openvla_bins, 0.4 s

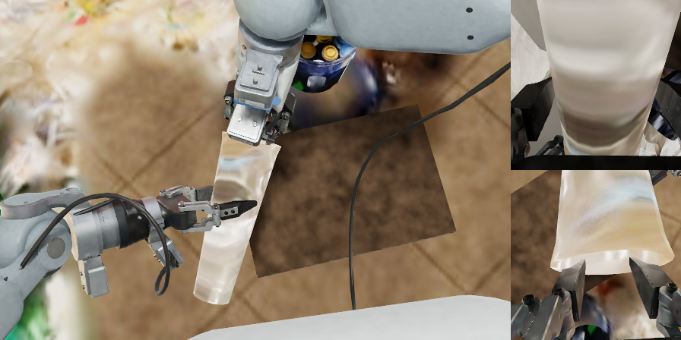R -3 -44 931, -10 49 87, -96 -26 4, 40. L -22 39 934, 89 -17 42, -45 -23 86, 75. Camera 1202, 0 -23 -97

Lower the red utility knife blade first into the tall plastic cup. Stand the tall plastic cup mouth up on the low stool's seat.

129 123 126 128 128 128 102 128 128 128 135 129 128 85
